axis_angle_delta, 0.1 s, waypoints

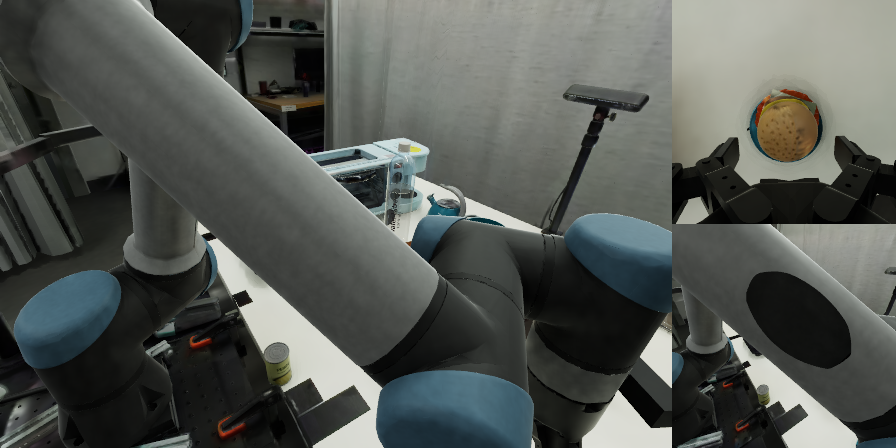R 421 -396 92, 0 0 -100, -50 -87 1, 85. Camera 127 -455 518, 46 74 -49, 85 -53 0

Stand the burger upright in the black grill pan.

position: -0.1 -0.1 -3.1; gripper: 8.5
